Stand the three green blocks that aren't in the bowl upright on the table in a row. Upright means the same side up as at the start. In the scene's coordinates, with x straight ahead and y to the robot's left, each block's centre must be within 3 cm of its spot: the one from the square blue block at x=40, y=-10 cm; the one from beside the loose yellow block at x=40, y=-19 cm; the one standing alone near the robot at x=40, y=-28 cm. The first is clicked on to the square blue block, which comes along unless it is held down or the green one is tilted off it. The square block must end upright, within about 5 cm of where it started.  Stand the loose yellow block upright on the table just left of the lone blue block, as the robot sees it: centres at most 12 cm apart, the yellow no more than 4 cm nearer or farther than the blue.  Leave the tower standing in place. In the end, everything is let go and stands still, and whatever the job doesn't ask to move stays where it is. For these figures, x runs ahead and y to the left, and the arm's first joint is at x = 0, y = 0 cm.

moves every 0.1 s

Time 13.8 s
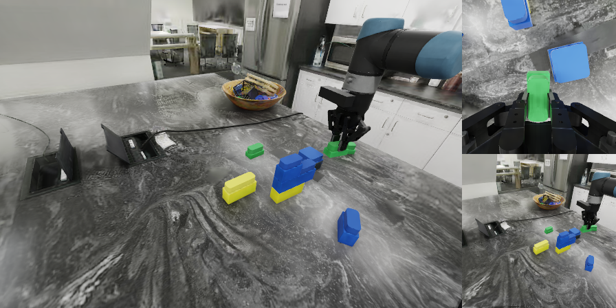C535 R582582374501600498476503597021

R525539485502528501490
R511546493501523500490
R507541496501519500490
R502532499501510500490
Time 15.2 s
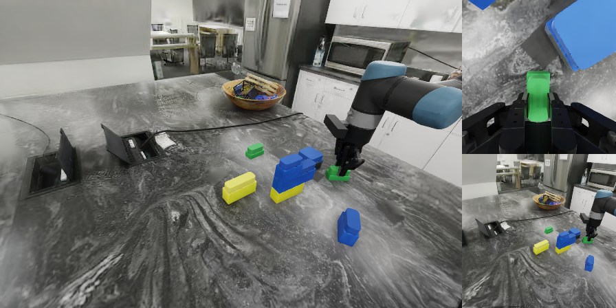C535 R587601371500600500505500600021

hold
hold
R500500499500500500533
R500500499500500500533
R500497500500500500533
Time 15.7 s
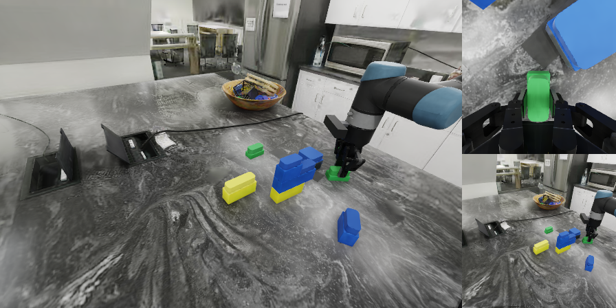C535 R587602371500600500505500600035

R500495500500500500525
R500483500500500500514
R500472501
R486460508501495500500
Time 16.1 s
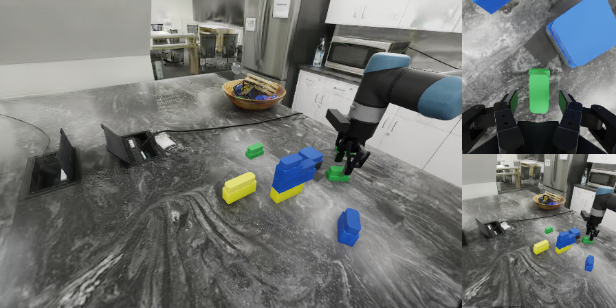C535 R586595371500600499505501600054

R473457513501490500500
R455468521501485500500
R447480525500483500500
R440494528500482500500
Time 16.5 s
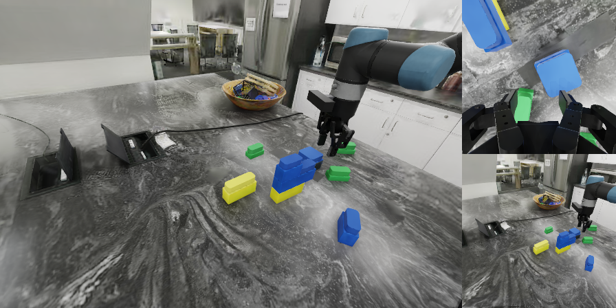C535 R570585379500600500487500599054

R439499528500482500500
R439506527500483500500
R439507528500483500500
R441509527500483500500
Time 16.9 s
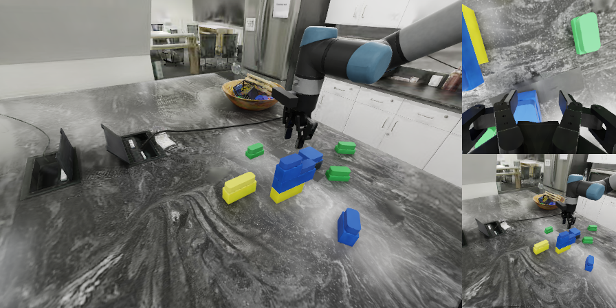C535 R548587389500600500466500594054

R443508526500483500500
R449508523500485500500
R455507520500487500500
R465506515500490500500
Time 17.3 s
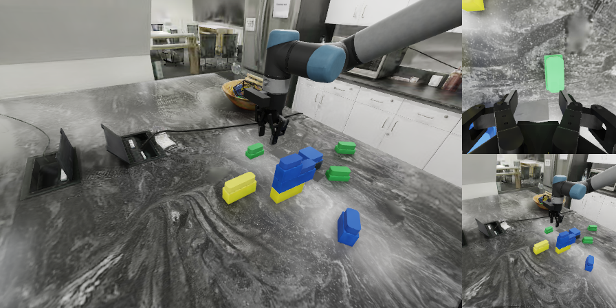C535 R530590397500600500449500586054

R471504513500491500500
R484502507499495500500
R493501503
hold
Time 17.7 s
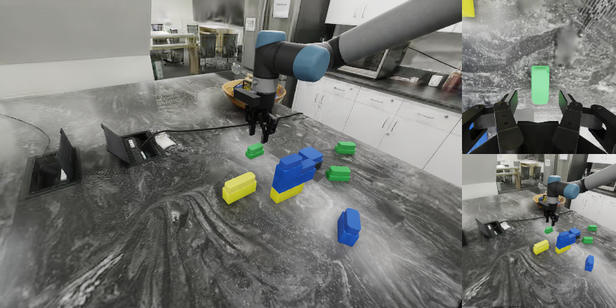C535 R524590400500600500444500583054

hold
hold
R499514501
R498527501
R499535501
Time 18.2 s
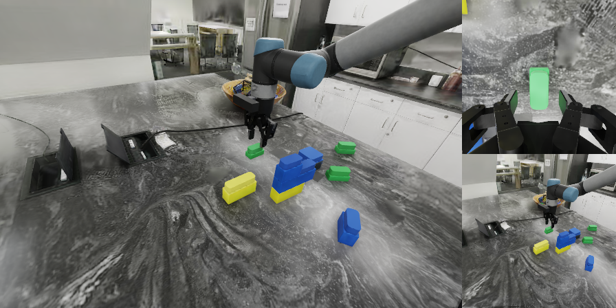C535 R524596400500600500444500583054

R500532500
R500525500
R500520500
R500510499500500500492
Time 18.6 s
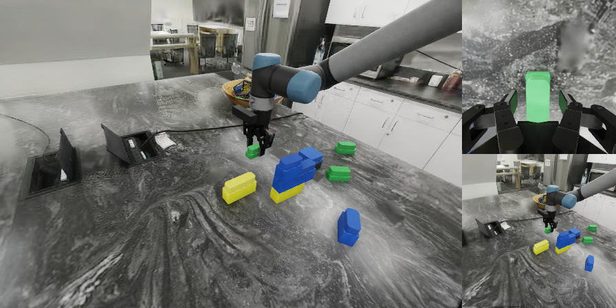C535 R524604400500600500444500583054

R501505499500500500492
R501500499500500500460
R501499500500500500460
R500499500500500500460
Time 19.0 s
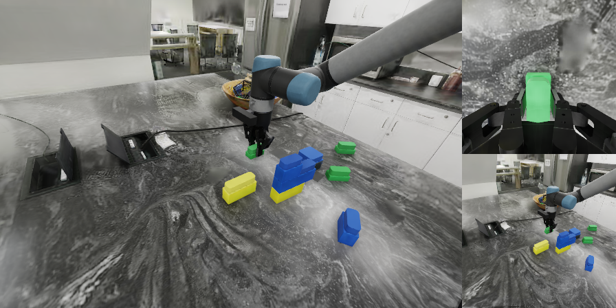C535 R524605400500600500444500583030

R500499500500500500469
R500499500500500500471
R500499500500500500471
R502485500500502500471
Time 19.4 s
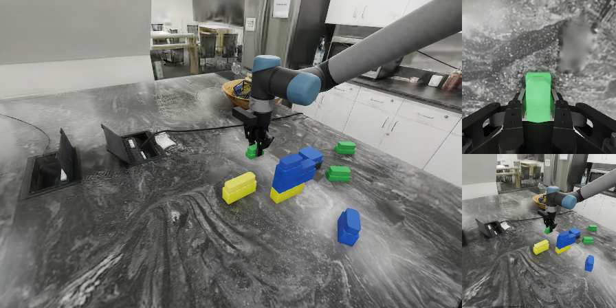C535 R524605400500600499444501583029

R504471499
R524458497501508500490
R542456495501512500490
R561461494501516500490
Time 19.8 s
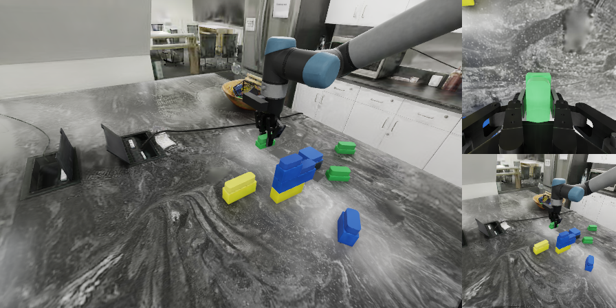C535 R534592398500600500453500588029

R566470493500515500490
R572479492500515500490
R572483491500515500490
R573488491500516500490
